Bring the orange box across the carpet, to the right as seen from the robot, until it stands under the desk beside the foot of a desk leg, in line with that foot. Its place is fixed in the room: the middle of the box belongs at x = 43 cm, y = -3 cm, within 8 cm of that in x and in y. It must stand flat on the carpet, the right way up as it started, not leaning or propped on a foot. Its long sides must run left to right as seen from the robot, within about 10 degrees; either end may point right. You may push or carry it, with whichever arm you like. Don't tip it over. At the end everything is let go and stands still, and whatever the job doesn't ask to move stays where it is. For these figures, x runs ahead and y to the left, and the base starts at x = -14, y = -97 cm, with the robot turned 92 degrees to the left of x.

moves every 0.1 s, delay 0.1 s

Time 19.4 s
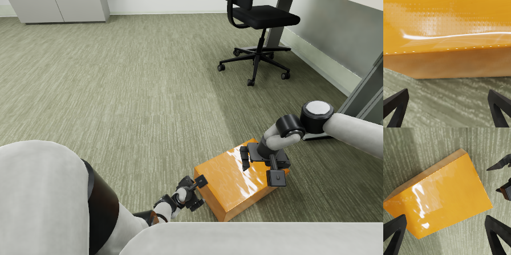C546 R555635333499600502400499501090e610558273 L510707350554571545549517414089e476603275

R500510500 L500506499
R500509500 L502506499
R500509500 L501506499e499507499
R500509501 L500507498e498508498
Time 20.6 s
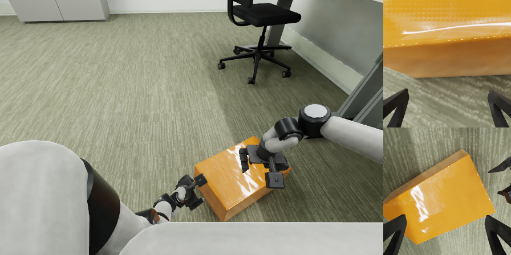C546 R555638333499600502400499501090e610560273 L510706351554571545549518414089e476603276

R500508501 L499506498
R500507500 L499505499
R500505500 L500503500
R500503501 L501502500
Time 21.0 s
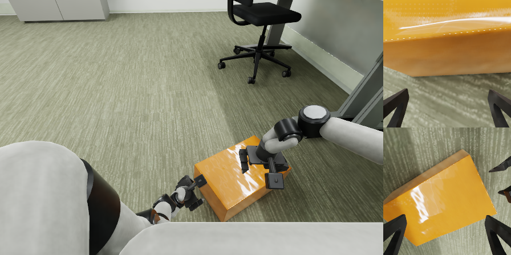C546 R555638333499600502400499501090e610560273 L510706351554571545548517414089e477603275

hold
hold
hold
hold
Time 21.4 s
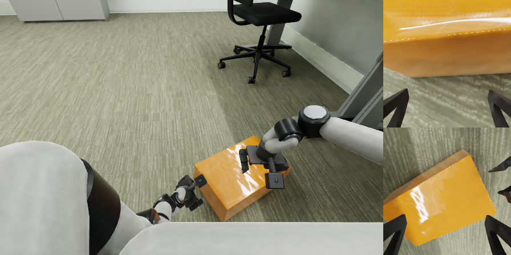C546 R555638333499600502400499501090e610560273 L510706351555571545548517414089e477603275

hold
hold
L506501502501499499500
L511502505
L514502507
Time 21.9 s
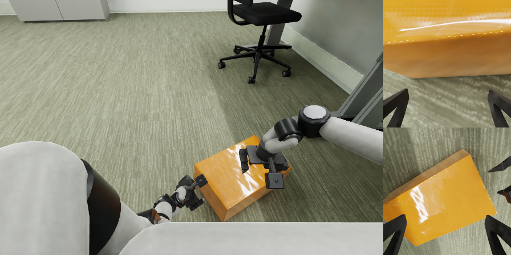C546 R555638333499600502400499501090e610560273 L512706351556570545549517414089e478603275

L509502506
L508502506
L510501508501500499500
L508501508
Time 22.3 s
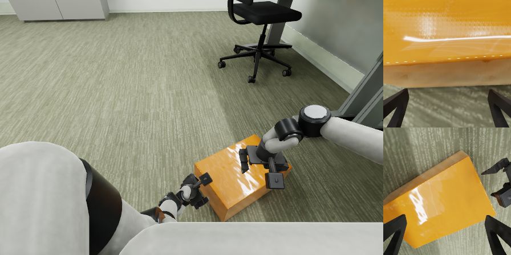C546 R555637333498600501400498500090e610560273 L517704352556569545548516414089e480602276

L508502509
L509501512
L507500511
L505500512501502500500
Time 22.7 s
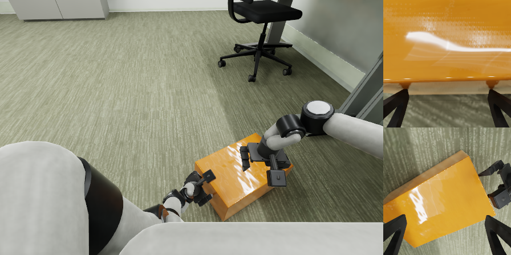C546 R555634333498600502400498500090e611558273 L520702355557569545549516414089e481602277

L505500515
L505500514501502500500
L506500514501503500500
L506500515500503500500
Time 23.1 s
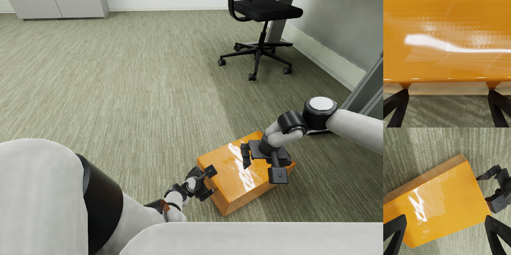C546 R555631333498600501400498500090e611556273 L521699359558568544546517413089e482600280

L507500517500503500500
L506500512
L506501512501502500500
R499498499 L507501513500503501500
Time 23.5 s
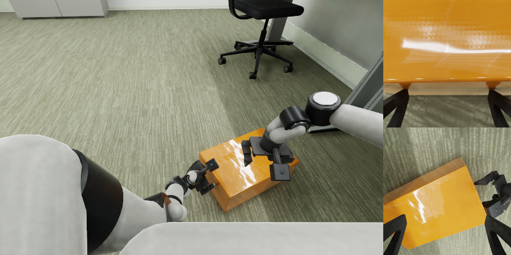C546 R555628333498600501400498500090e612553273 L523695363560568542544517412089e482598282

R500498501 L508501516500504501500
L508500517501504500500
L509501516501503500500
L509502515500503500500
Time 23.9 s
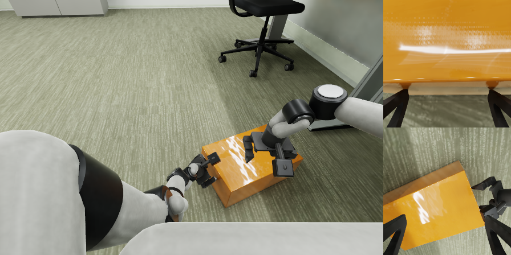C546 R555622333498600501400498500090e612549273 L525689369561568540540517410089e483595285

L510501515500503500500
L509500515501503500500
L509501513
R500498499 L508501511500503500500
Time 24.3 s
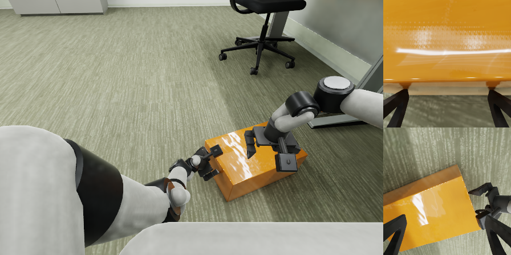C546 R555616333498600501400498500090e613546273 L528684373563568538538517409089e484593288

R500497499 L506501508
R500498500 L506500508
R500498500 L506500507501502501500
R499498500 L507500508
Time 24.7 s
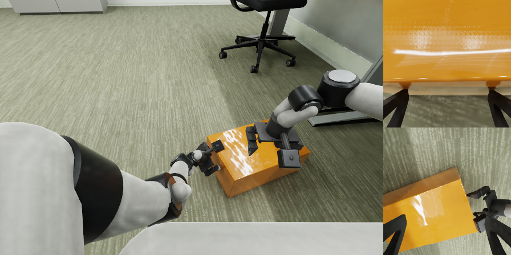C546 R555613333498600501400498500090e613544273 L530680376563568537536517408089e485591289

L507500508
L508500507500502500500
L507500506
L506500506
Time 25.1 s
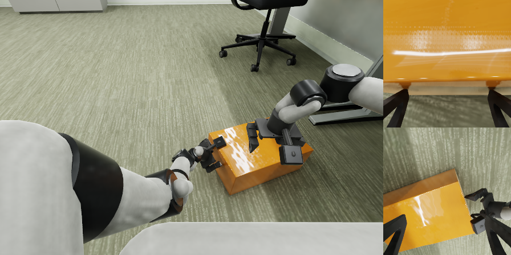C546 R555609333498600501400498500090e613541273 L531677378564568536534517407089e485590291

L506499506500502500500
L506499505
L506499506
L506499506
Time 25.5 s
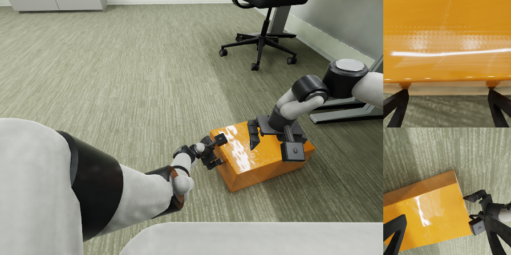C546 R555607333498600501400498500090e613540273 L532675380564568535533516407089e486589292

L505499506501502500500
L506499506
L506500505
L506500505500502500500
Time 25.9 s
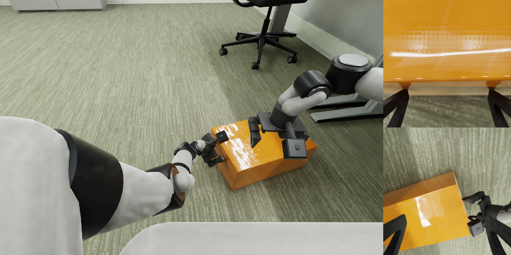C546 R555604333498600502400498501090e614538272 L534672381565568534532517407089e486587293

L506499505
L504499504
L503499502
L503499501
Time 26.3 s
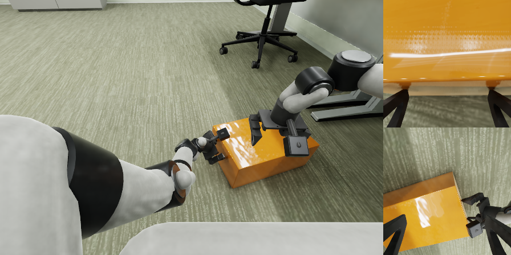C546 R555603333498600501400498501090e614537272 L534670382565568533531517406089e486587293

L502499501
hold
hold
L501499502
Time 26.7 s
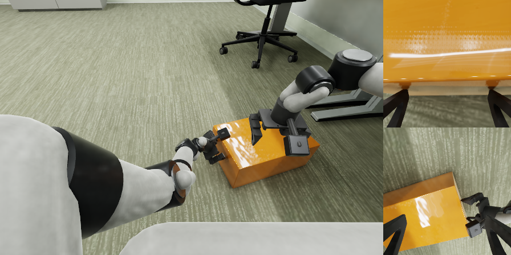C546 R555602333498600501400498501090e614537272 L535670383565568533530517406089e486587293

hold
hold
hold
hold
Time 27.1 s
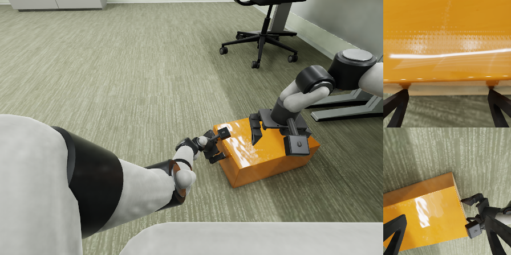C546 R555602333498600501400498501090e614537272 L535670383565568533530517406089e486586293

hold
hold
hold
B505502495
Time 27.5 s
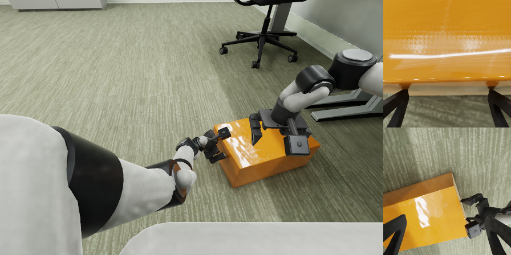C546 R555602333498600501400498501090e614537272 L535669383565568533530517406089e487586294

B510504491
B515505487
B517506485
B518506485
B518506485
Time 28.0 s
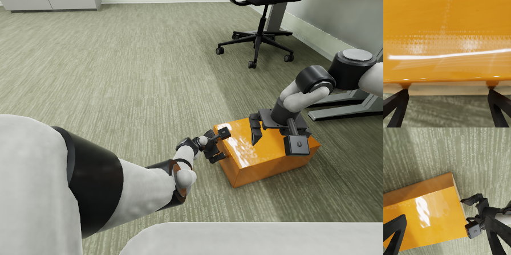C546 R555602333498600501400498501090e614537272 L535669383565568533530517406089e487586294

B518506485
B518506485
B518507485
B518507485
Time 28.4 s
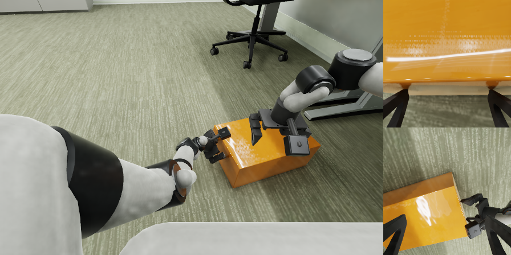C546 R555602333498600501400498501090e614537272 L535669383565568533530517406089e487586294

B518507485
B518507485
B518506485
B518506485
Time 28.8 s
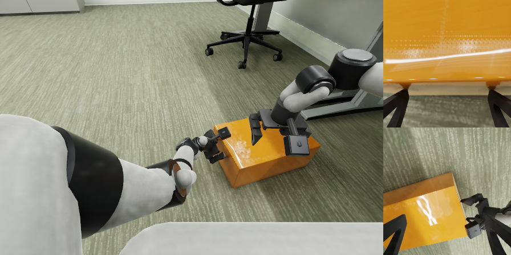C546 R555602333498600501400498501090e614537272 L535669383565568533530517406089e487586294

B518506485
B518506485
B518507485
B518507485
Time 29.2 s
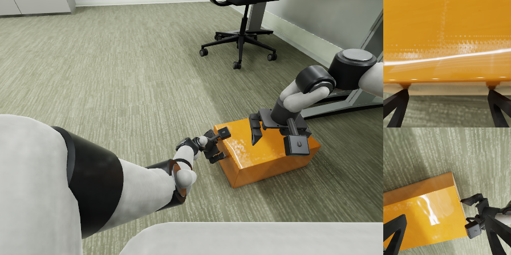C546 R555602333498600501400498501090e614537272 L535669383565568533530517406089e487586294

B518507485
B518507485
B518506485
B518506485
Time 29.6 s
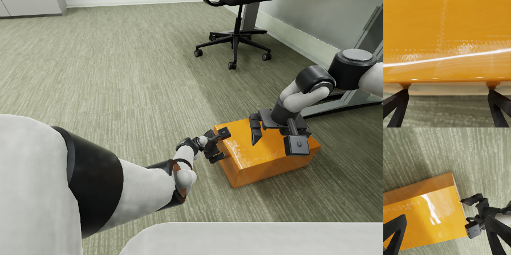C546 R555602333498600501400498501090e614537272 L535669383565568533530517406089e487586294

B518506485
B518506485
B518506485
B518506485
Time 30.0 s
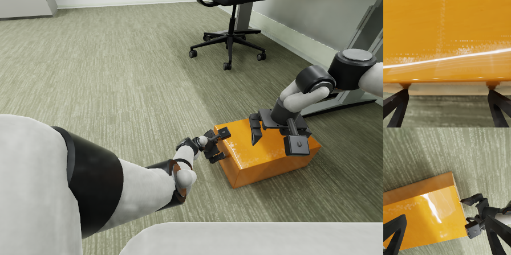C546 R555602333498600501400498501090e614537272 L535669383565568533530517406089e487586294

B518506485
B518506485
B518506485
B518506485
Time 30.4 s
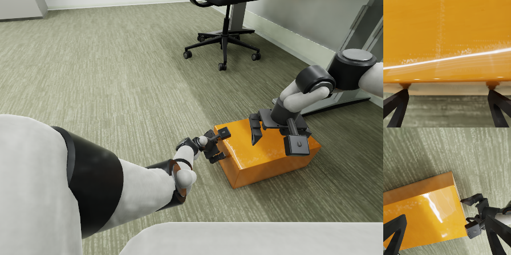C546 R555602333498600501400498501090e614537272 L535669383565568533530517406089e487586294

B518505485
B518505485
B518505485
B518505485
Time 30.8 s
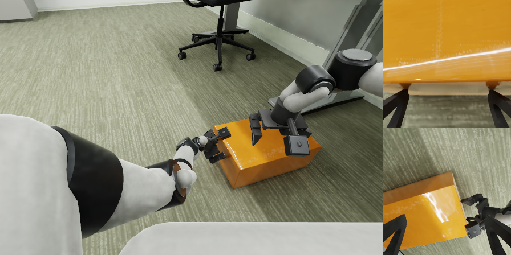C546 R555602333498600501400498501090e614537272 L535669383565568533530517406089e487586294

B519505485
B519505485
B519505485
B518506485
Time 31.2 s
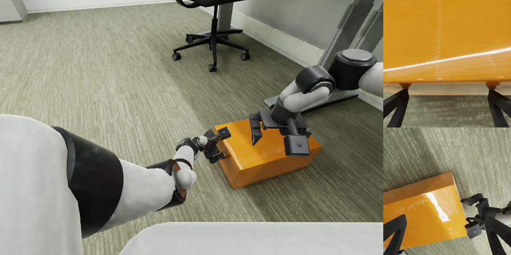C546 R555602333498600501400498501090e614537272 L535669383565568533530517406089e487586293

B518506485
B518506485
B518505485
B519505485
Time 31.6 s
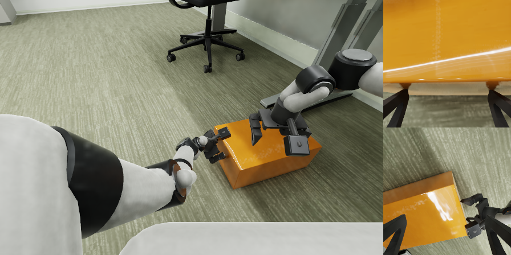C546 R555602333498600501400498501090e614537272 L535669383565568533530517406089e487586294

B519505485
B515499491
B510493496
B506486500
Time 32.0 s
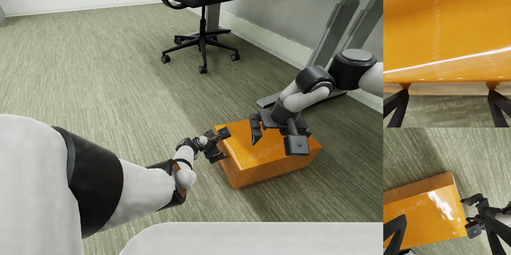C546 R555602333498600501400498501090e614537272 L535669383565568533530517406089e487586293

B504482502
B503481502
B502481502
B502481502
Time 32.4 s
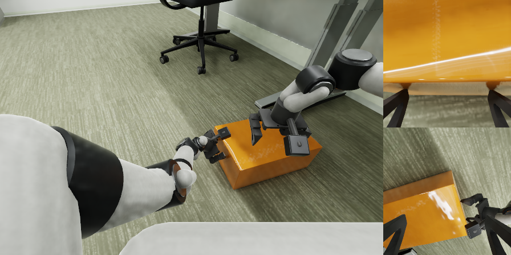C546 R555602333498600501400498501090e614537272 L535669383565568533530517406089e486586293

B502481503
B502481503
B502481503
B502481503
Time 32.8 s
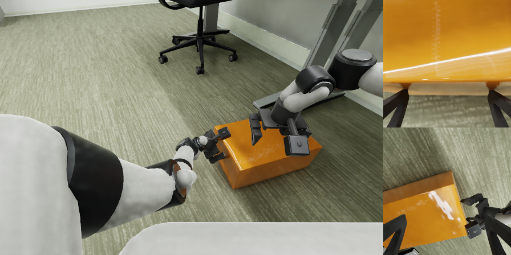C546 R555602333498600501400498501090e614537272 L535669383565568533530517406089e487586294

B502481502
B502481502
B502481502
B502480503
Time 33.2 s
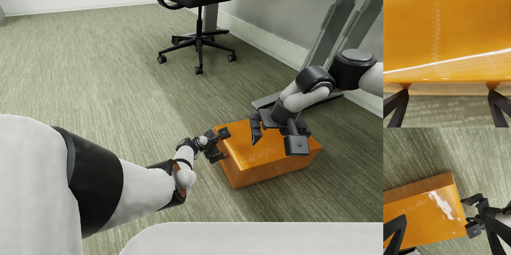C546 R555602333498600501400498501090e614537272 L535669383565568533530517406089e487586294

B502481503
B501481503
B501481502
B501481502
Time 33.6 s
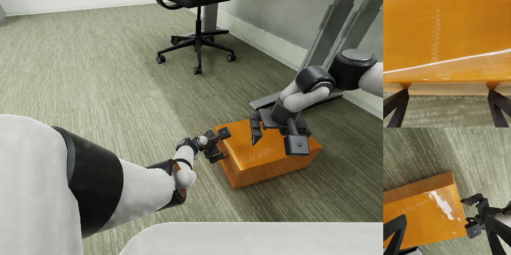C546 R555602333498600501400498501090e614537272 L535669383565568533530517406089e487586294

B502481502
B502480503
B502481503
B502480503
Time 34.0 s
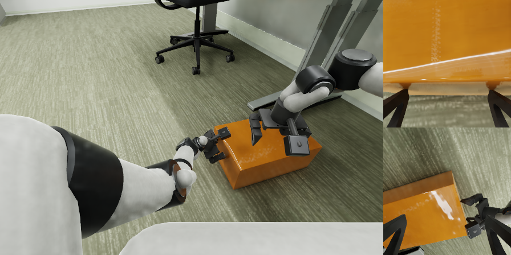C546 R555602333498600501400498501090e614537272 L535670383565568533530517406089e487586294

B502481503
B502481502
B502481502
B502481502
